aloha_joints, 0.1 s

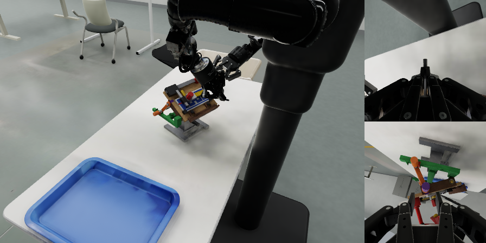R joints 28 -44 10 92 32 12 -6, 303 -92 182, 36 80 -48, -93 27 -26, 40. L joints -93 7 34 -83 1 -40 13, 209 41 187, -40 -39 -83, 10 88 -47, 6. Camera -76 807 677, 41 -69 -60, -86 -52 1
[-1.627, 0.120, 0.597, -1.451, 0.013, -0.693, 0.226, 0.07, 0.491, -0.770, 0.170, 1.599, 0.559, 0.206, -0.103, 0.46]

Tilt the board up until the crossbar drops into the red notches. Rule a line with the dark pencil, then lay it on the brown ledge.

[-1.622, 0.093, 0.582, -1.450, -0.009, -0.671, 0.243, 0.00, 0.491, -0.770, 0.170, 1.599, 0.559, 0.206, -0.103, 0.46]
